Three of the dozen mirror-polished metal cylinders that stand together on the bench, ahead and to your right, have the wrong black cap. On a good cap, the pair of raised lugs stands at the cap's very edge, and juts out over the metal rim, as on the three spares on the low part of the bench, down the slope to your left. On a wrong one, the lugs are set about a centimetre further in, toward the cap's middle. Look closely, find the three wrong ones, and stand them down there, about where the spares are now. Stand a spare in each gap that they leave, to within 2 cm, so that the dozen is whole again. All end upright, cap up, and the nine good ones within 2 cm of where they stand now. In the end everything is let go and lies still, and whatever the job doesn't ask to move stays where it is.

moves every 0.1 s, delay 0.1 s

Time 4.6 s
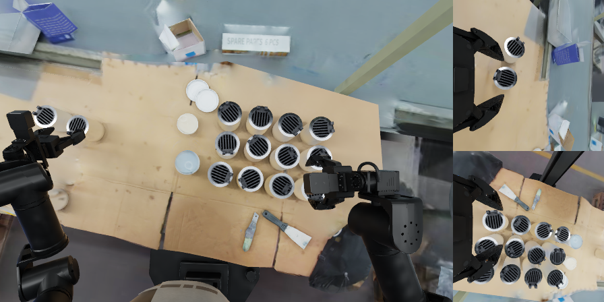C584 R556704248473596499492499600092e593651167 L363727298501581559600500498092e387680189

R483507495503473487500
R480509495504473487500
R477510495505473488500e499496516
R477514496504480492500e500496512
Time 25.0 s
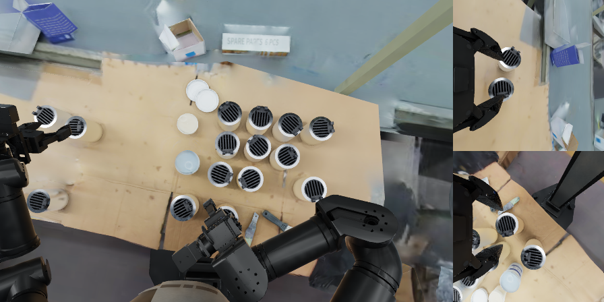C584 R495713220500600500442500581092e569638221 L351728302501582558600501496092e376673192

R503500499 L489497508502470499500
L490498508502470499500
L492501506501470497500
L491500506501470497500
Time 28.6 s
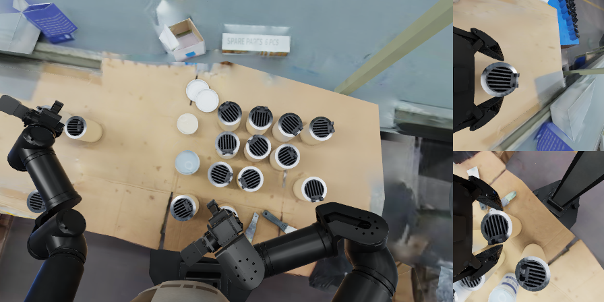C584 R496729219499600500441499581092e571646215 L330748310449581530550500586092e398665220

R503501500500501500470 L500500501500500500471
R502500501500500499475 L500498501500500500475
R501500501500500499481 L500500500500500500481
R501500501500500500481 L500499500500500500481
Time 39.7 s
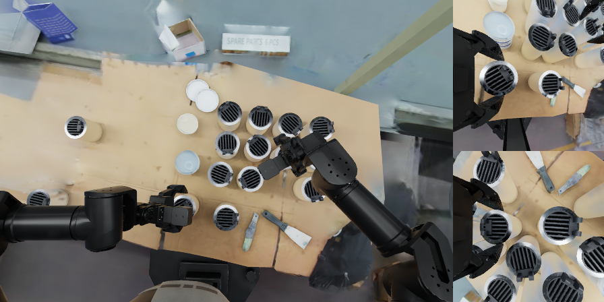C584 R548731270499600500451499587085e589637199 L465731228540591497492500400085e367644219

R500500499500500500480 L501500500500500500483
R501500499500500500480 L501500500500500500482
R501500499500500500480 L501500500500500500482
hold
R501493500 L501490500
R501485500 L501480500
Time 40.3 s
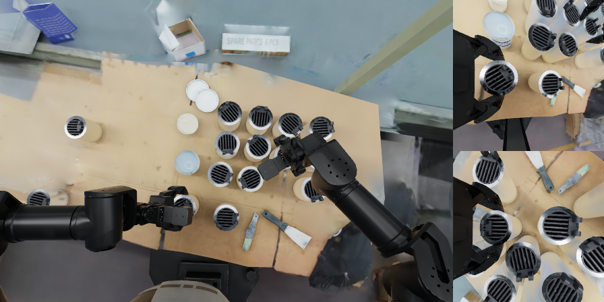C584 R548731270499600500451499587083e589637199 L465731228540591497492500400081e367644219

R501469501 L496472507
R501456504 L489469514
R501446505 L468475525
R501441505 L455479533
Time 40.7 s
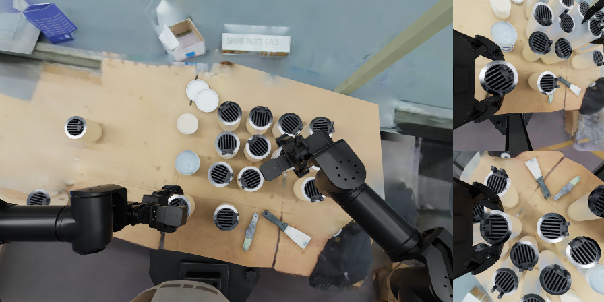C584 R548719268500600499451501587083e592633198 L462721229541591495491498400081e363639217

R500439505 L441488539
R499438504 L440492537
R491446499 L438495538
R484454496502499500490 L438496538
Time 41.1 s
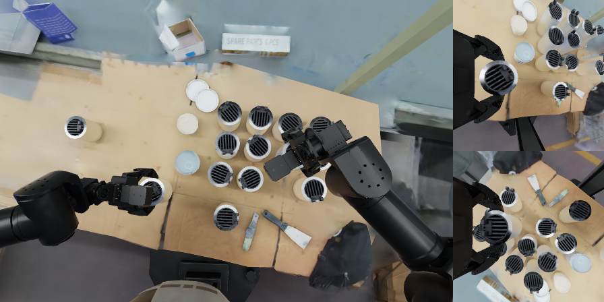C584 R548697268500600499451501587083e594627197 L441716243541591495491499400081e350627206

R469468487 L438496538501494501490e485492471
R458477483501498500490 L438496538501490501490
R449488477500496500490 L441494538501482500490
R448495476501496500490 L442493539501475500490
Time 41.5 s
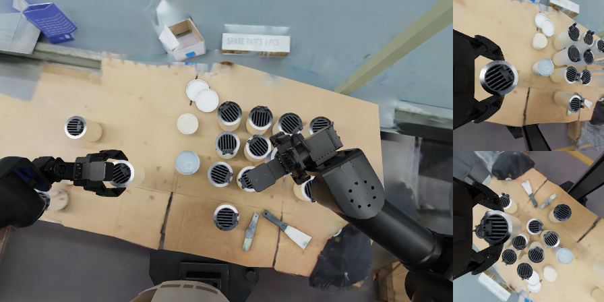C584 R535685263500600500450500587083e592625200 L417715257541591500501499400081e344623195

R447499474500496500490 L446493536500471500490
R447499474500496500490 L449494534501470501490
R447500475500497500490e475497531 L451493533501469501490
R448502474500497500490e470493534 L451492532501469500490
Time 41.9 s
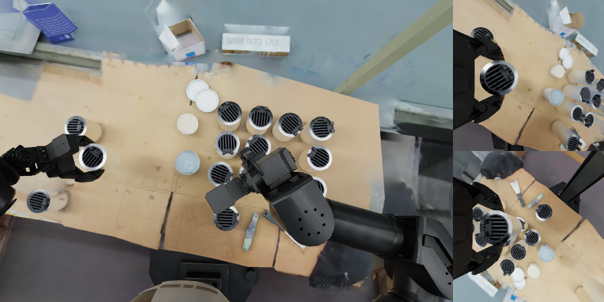C584 R517685254500600500448500585083e586628209 L399714269538591513535499406081e342620191

R450505475501496500490 L451492533501470500490
R450509475501496500490 L451492533501470501490
R450515473500497499490 L452492534501469501490
R451518474500497499490e449497531 L454491534502470500490
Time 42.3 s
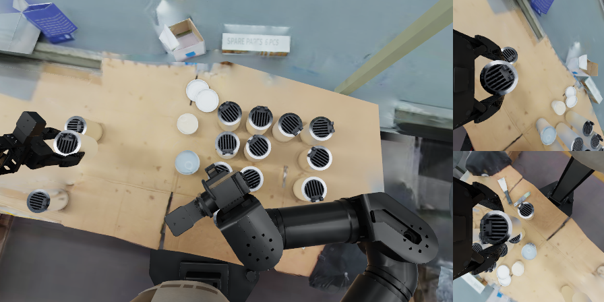C584 R493688243499600500446499584083e570628223 L377712282526592529576499435081e342619192

R454523475500497499490e449498525 L453491534502470500490
R457525478500497499490 L452491533501469500490
R459532479 L453491534501469500490e510512520
R462537480500498500490 L453491534501470500490e512514523
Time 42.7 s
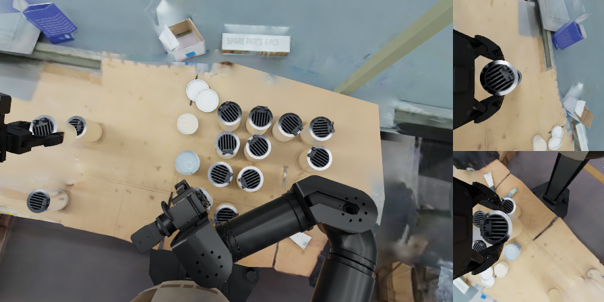C584 R477696235499600500444499583083e551630233 L360711292513592537595500468081e344620196

R470545483e464524499 L455496533501469499490
R477551486e473528494 L455500532501469499490
R489550492 L462514527501471499490
R496548495 L468526523502472499490
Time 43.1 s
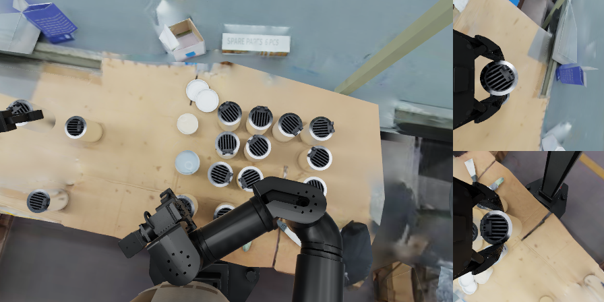C584 R463713229499600501442498582083e537639233 L341710304495592539599501511081e350625207

R501536498 L483547513501476499490
R502526498 L493561504500479500490
R501515501 L501566499499488499490
R502509501e503512493 L503564499499495499490
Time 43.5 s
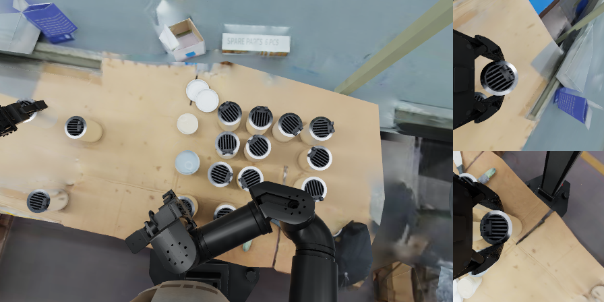C584 R462728227499600500442499581083e536649228 L332729311481591536589500546081e360635217

R501504501500500499514e503510494 L500547499
R501504500499500499510 L501533498
R500501502500500500508 L499515502
R501500501500500500505 L498507501
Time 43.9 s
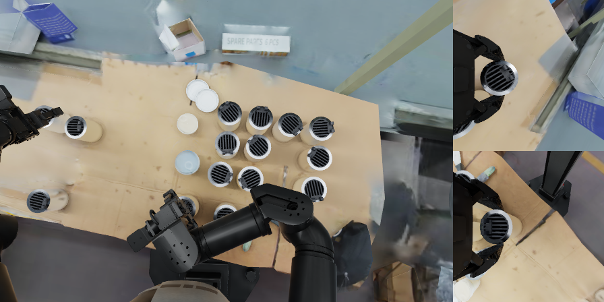C584 R462730227500600500442500581089e536652227 L333747310481592535587500549081e373642225

L498502503500500501514
L498501502500500501512
L500500501500500500510
Re502504497 L500500501500500500506
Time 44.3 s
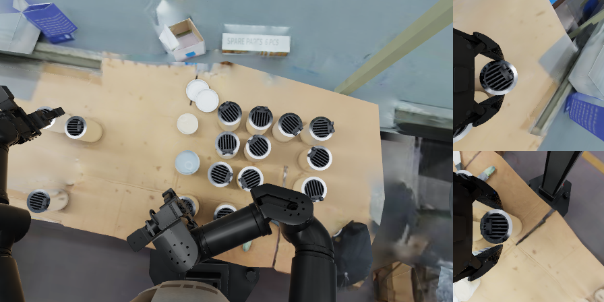C584 R462730227500600500442500581092e536652227 L332748310480591535587500549089e379643228

Re502504497
hold
hold
hold
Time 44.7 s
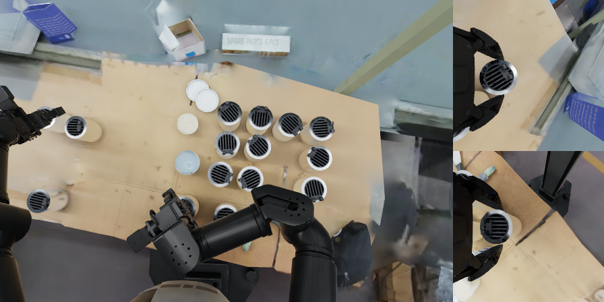C584 R462730227500600500441500581092e537653226 L332748310480591535587500549092e378643228

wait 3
R500493500 L501490500498500499500
R500493500 L501490498500500500500
R498487501 L500483499e450500463
R499474500 L502470492e436497449
R498462501 L504453490e442490451
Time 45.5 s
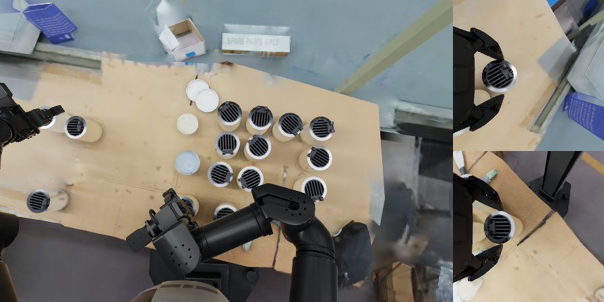C584 R463728227500600499442501582092e537652227 L333745311479592534587501550092e373642225

R501464501 L503454483502506500500
R505471499 L504467475503511500500
R523481495 L498484455502520502500
R538487493 L497491447503528502500
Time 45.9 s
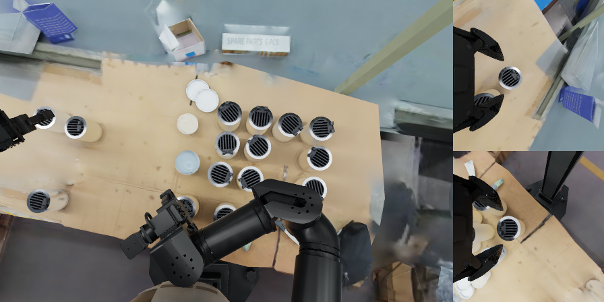C584 R465714227500600500442500581092e539644230 L335729302483590540592499539092e351635204

R551495490 L494498441503531502500
R556501488 L495503440503531502500
R553504488 L496506439502530502500
R548504488e550489478 L497507438501530501500
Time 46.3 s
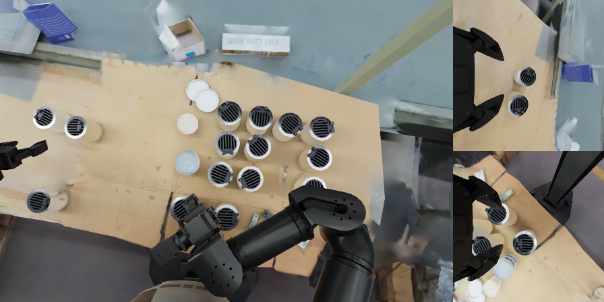C584 R485712224500600500442499581092e557640226 L334726283502586550600500496092e340621184

R534503490e536490482 L496506439502531500500
R525502494 L494506439502530500500
R511501497 L493507438501529500500
R504500498 L492506439502529499500
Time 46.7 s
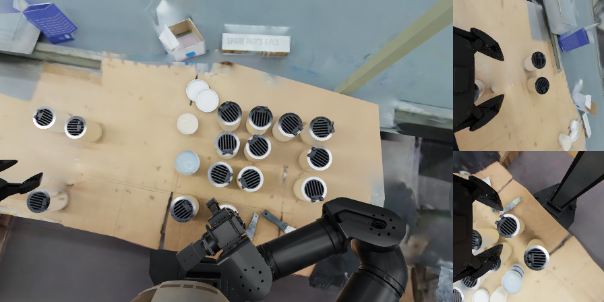C584 R497713221500600500442500581092e571637220 L335727261526583549588501452092e338610175

L491505438501526499500
L490506436500523499500e500506502
L493505451500514499500
L493507463499505501500
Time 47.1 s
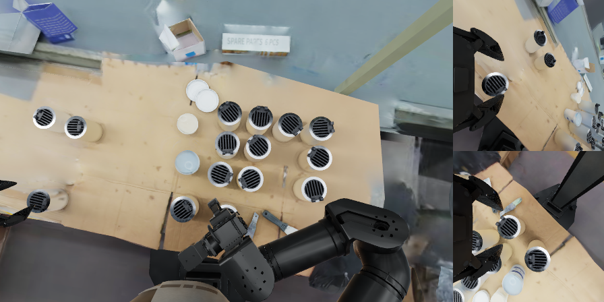C584 R498713220500600500442500581092e572637219 L333728239544581539566501425092e338610173

L498503482
L498502491
hold
hold
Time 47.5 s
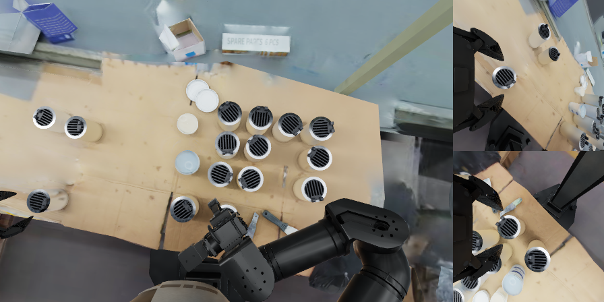C584 R498713220500600500442500581092e572637219 L333729232545581538563501423092e338610173

hold
R499509499 L501510501
R498517498 L503520503
R500526496 L507531505
R500530497 L508535507
R501531498 L508533508
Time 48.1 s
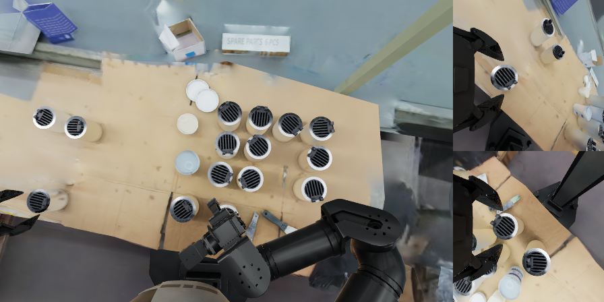C584 R497720220499600501441499581092e571641218 L334738233545581537563501423092e339618175

R501529498e501520487 L508531508
R502520498e502516488 L504521507
R503514497 L503513505
R502505501500501500470 L500504504500500500470
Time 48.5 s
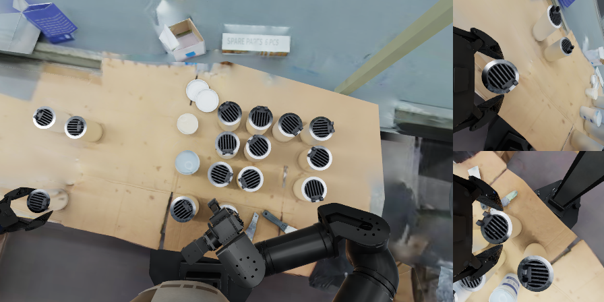C584 R497730219500600500441500581092e571647214 L336748235545581537563500423092e340628177

R502501501500501500470 L500500502500500500470
R501500501500501500475 L500498502500500500475
R501500501500501500481 L500499502500500500482
R501500501500501500481 L500499502501500500482
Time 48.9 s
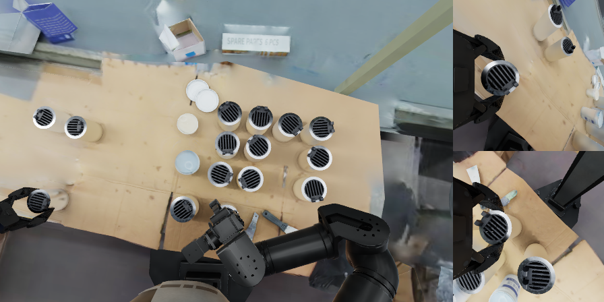C584 R497730220500600500442500581082e572647214 L336749235545581537563500423082e340629177

R501500501500501500481 L500499502501500500482
L500499502
hold
hold
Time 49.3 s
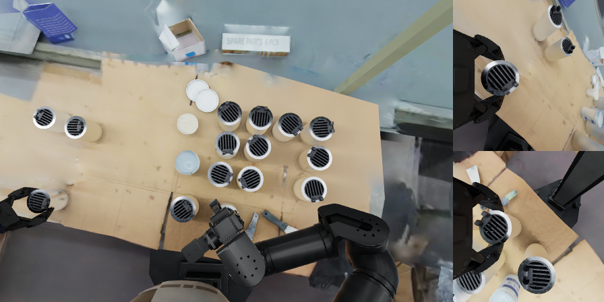C584 R497730220500600500442500581082e572647214 L336749235545581537563501423082e340628177

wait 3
R500493500 L500489501
R500486500 L500479501
R498472501 L506460500500501500490
R498463502 L515447501500502500490
R498452504 L535447500501506500490
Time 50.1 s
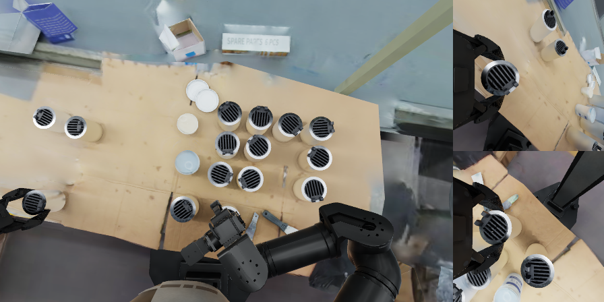C584 R498723219500600499443501582082e572644215 L338739234545581536563500422082e339618175

R498446504 L550453498501510500490
R505446511 L564463496500514499490
R511450517 L566468497500515499490
R522458527502502501490 L568472497501516499490
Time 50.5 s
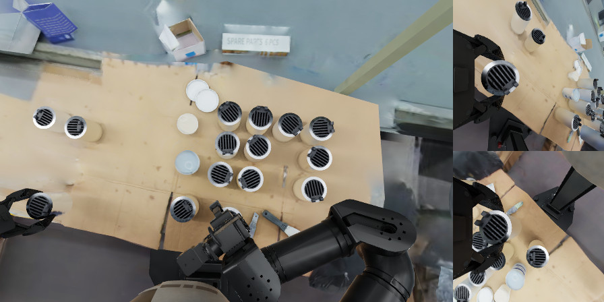C584 R500704221500600499442501582082e575634218 L358723232550582529551500414082e340598172

R527464533502503501490 L568474496501516499490
R534472538501504500490e534474471 L569474496500516500490e507477505
R536478540501503500490e529473471 L569474496500516500490e507480506
R538480543502504500490 L569474495501516499490
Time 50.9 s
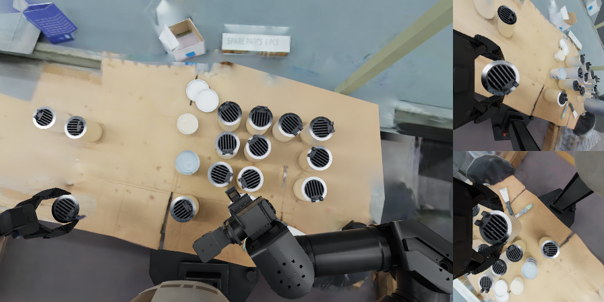C584 R511692232500600498444502583082e587625208 L384713230555582518531500405082e342589172

R538483542502504500490 L569475494501516499490
R539487542502504500490 L569475493500517499490
R540489541501503500490 L570474493500517499490
R540493541501504500490 L572475494501515499490
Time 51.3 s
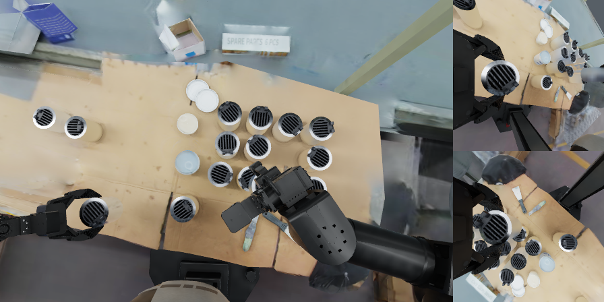C584 R526686247500600499446501584082e594619199 L410705228557582505510499400082e343589175

R540496541501504500490 L573476494501514499490
R538504538501503500490 L574479493501511498490
R536511536501503500490 L576480495501507497490
R527524526 L578483494501504497490
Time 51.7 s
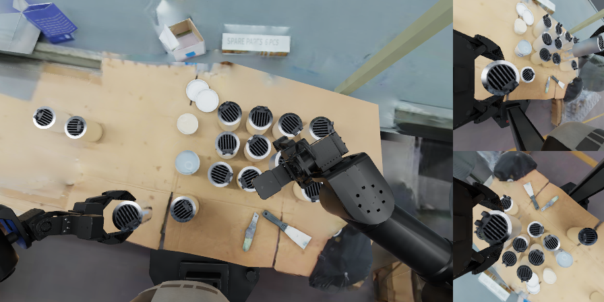C584 R541686263500600501449499586082e595618196 L436698225556583496494498400082e342608182

R519534518499502500490 L583484496502501496490e554643555
R508546506 L591485493502502496490e581617574
R504553502 L594488488501504496490e594576585
R500557497 L589491488502504497490e586525584
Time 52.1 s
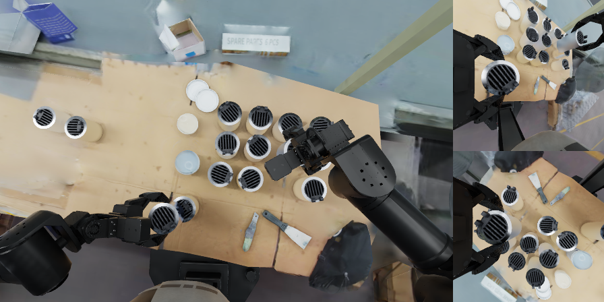C584 R548700270500600501451499587082e594622198 L463696223557582496495498400082e357651199

R499557497 L577495493501503499490
R499551497 L568509498e566498550
R499545497 L569520494e565504534
R500533498 L543541491
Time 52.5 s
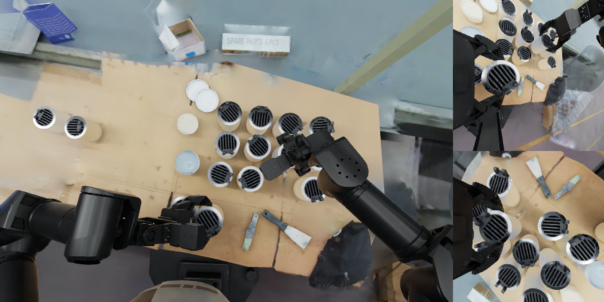C584 R548721270500600501451499587082e592628200 L492697221559581497494500400082e383658221

R499524498e495514501 L519557493
R499514499e497511500 L502565492
R498508500 L497568490499502502490
R498503502500500500514 L494554493
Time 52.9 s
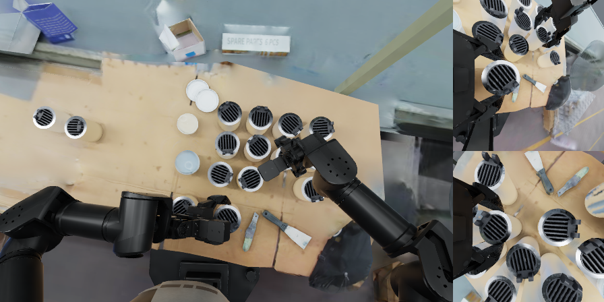C584 R549730269500600500451500587082e590633200 L502714221560580496493501400082e388660221

R498501502501500500510 L494540492498501502490
R498500501501500501509 L498521496
R498501500500500501505 L498511498
L499504497500500501514
